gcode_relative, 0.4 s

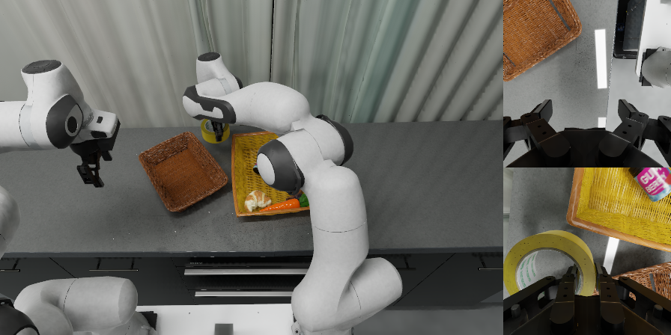R 632 20 125, -1 1 -100, -97 -25 1, 20. L 330 304 304, -1 1 -100, -100 -1 1, 85. Camera -218 -88 982, 62 -1 -78, -4 -100 -1

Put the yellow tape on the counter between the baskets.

T1 G91 G1 X0.2 Y0.1 Z-1.4 A0.0 B0.0 C0.0 S0.0
